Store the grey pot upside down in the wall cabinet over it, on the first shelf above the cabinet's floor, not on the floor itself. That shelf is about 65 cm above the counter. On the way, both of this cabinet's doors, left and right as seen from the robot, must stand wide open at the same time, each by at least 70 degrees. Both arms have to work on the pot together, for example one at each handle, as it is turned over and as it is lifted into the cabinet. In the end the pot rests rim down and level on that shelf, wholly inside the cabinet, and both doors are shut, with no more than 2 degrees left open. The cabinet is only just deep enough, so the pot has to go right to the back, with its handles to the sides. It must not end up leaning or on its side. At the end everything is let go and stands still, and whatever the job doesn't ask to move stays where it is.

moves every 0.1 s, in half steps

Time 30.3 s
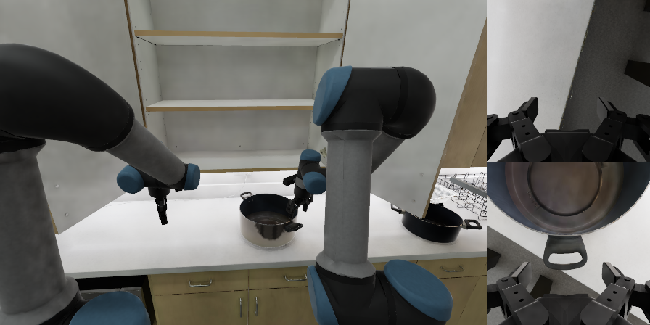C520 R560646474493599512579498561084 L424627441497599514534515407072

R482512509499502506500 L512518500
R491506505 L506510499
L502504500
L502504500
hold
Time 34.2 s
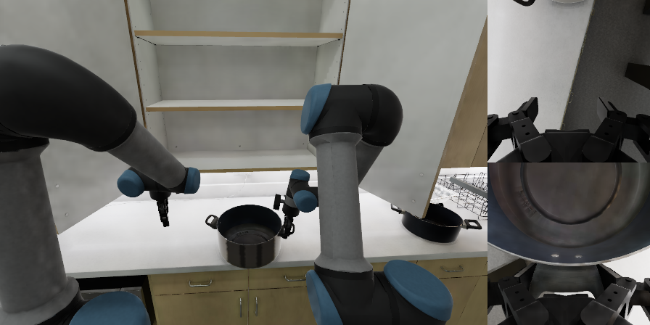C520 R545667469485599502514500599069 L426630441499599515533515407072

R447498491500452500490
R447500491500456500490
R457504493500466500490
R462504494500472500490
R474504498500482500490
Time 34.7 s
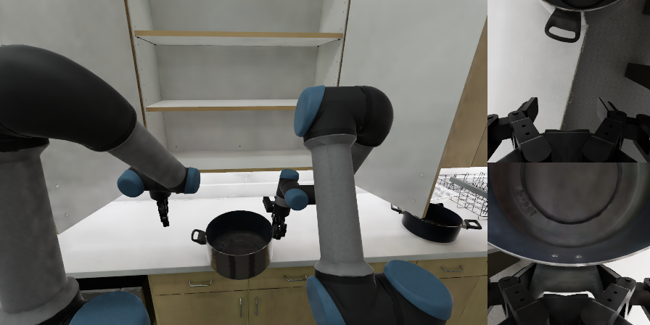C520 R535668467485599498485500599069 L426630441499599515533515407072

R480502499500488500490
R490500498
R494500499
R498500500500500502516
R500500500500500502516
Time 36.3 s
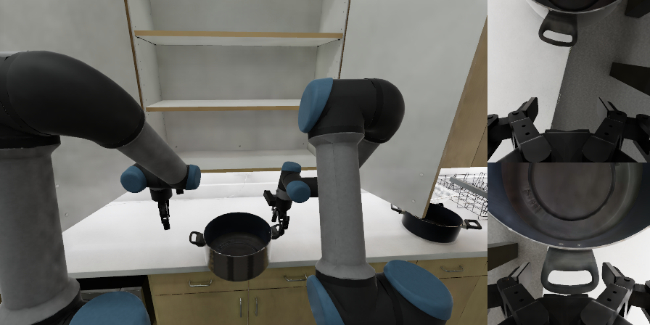C520 R538657467484599498480499598084 L426636440504600500533498406072

R629390505480536489500 L504578488442498482500
R644468487451536478495 L504584490434496479500
R624544470429522474495 L503582492434498479500
R580614458419494477492 L503576496434496479500
R553618462424478482500 L503572496437496478500
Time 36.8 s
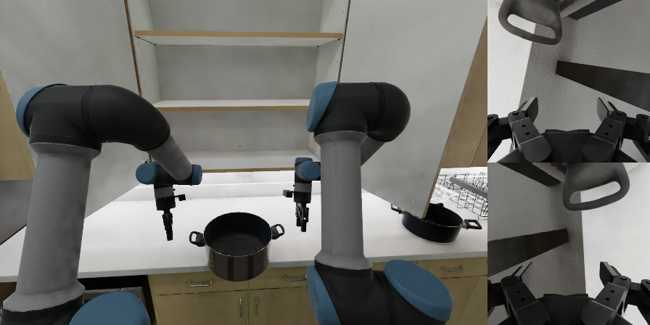C520 R563659462498590457497543590077 L428653439519586453531449420072

R520604477428466492494 L504566499437494476500
R514584488428470496500 L504560501437494474500
R499552496427476502500 L505552507435494473500
R495534495424480506500 L505546509436494471500
R486510486420496515500 L506536513436492469500
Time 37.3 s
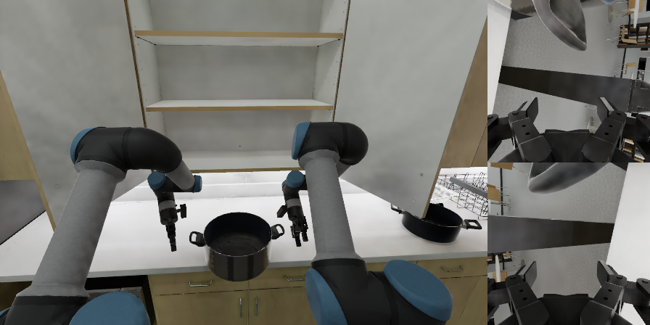C520 R565673459511557419483582555073 L430664440534553422520415452072

R486502473418508521500 L505530517438490468500
R472480497421524512500 L505514533442490468500
R459466530425528498500 L503502547446490469500
R444460568449532478500 L513490557461494479500
R439466579469532467500 L525488559472498487500
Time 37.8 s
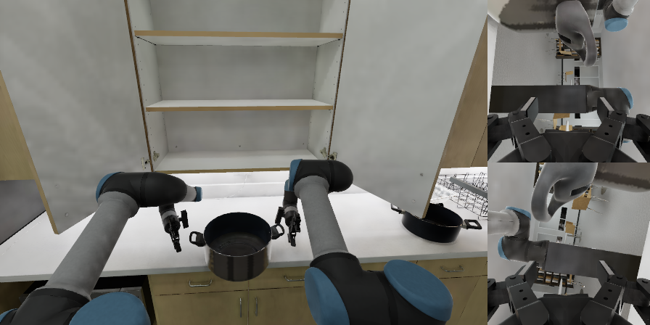C520 R558669462494503400483598504073 L431667449547506412500400493072

R447478564489522468500 L534490542484500497500
R459488540494514477500 L532496527490498500500
R478498513498506489500 L519498507
R489502504499502494500 L508500503
R498504500
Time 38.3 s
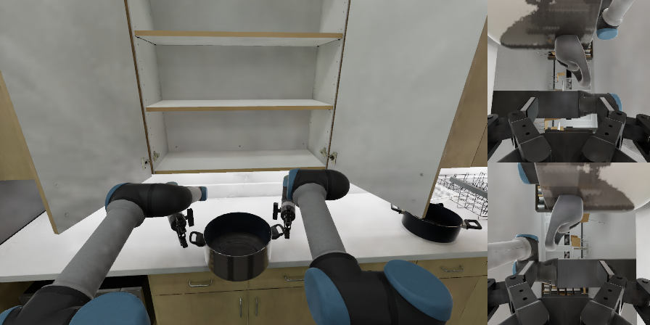C520 R550665471483500401500600500073 L437666455547500412500400500072

hold
hold
hold
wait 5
R488498500500500500495 L510498502
R478498500500500500495 L519496505
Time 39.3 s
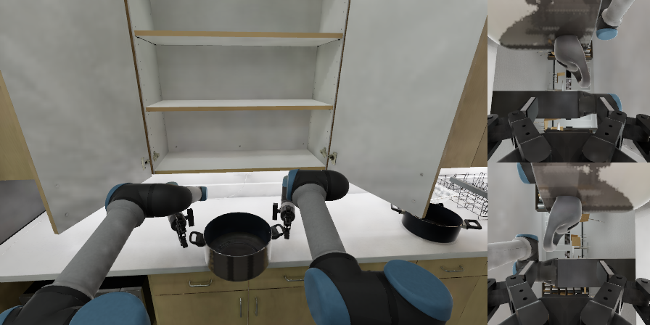C520 R549666471483500401500600500070 L438666455547500412500400500072

R456496499500500500495 L543494511
R441494501 L556492515
R435494500500500500486 L565494515500500500482
R439496498500502500486 L559496512500500500482
R454500495500502500488 L545498507500500500484
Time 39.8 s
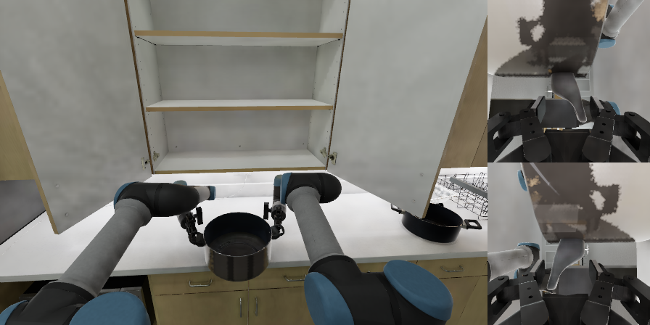C520 R537665470483500401500600500054 L449664457548500412500400501054

R464500496 L535500508
R482500497500500500488 L519500505500500500488
R492500501500500500488 L510498504500502500488
R500500500500500500460 L502498500500502500460
R500498502500500500460 L502500500502500500460
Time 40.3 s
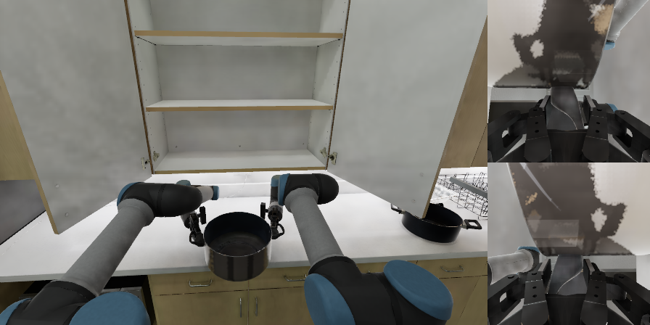C520 R534665470483500401500600500040 L452664458547499412500400501040

R500498500500500500460 L504502501502500500460
R500496500500500500464 L504500501500500500466
R500498500500500500464 L502498502500500500466
R500496500500500500464 L502498502500500500466
hold
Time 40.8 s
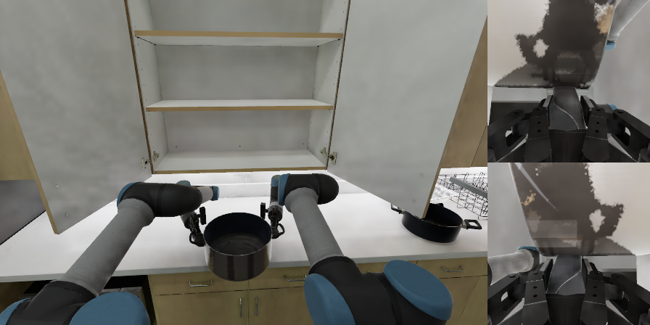C520 R534665470483500401500600500035 L452665458547500412500400501034

hold
hold
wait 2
R501498494 L503496494
R502496486 L504496490
R503490468498504500490 L504490476498504500490
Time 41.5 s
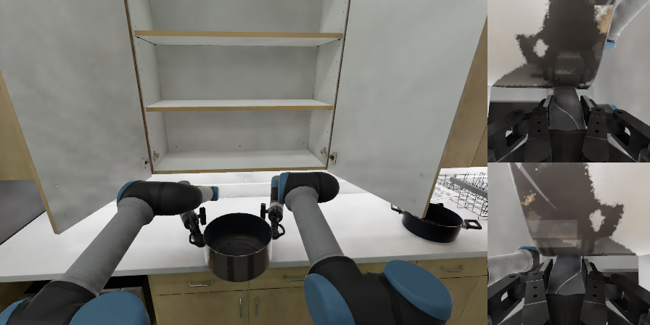C520 R534665469483500401500600499035 L452665457547499412500400501034

R505486454498506500490 L505484466496506499490
R505480422494506501490 L506478436494506499490
R504476397492504501490 L504476415492504499490
R506462377500508500490 L506458400502508500490
R510448376512512500490 L507442404514510500490
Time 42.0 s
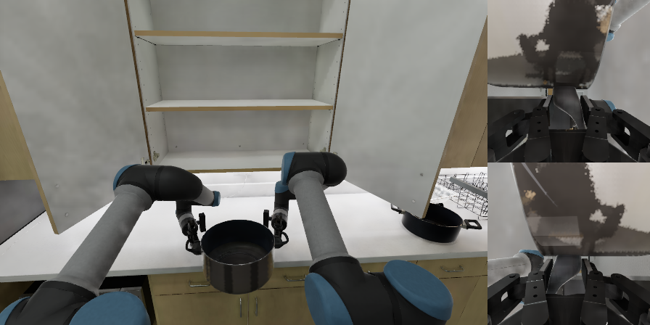C520 R535661450480495402500600495035 L453661442544495410500400506033

R509406406540510502490 L509400431540510502490
R506376440558506505490 L507374459556506503490
R503356472568506503490 L504350490570506503490
R503360480566510503490 L504350503572508504490
R501368496566506503490 L503362507570504503490
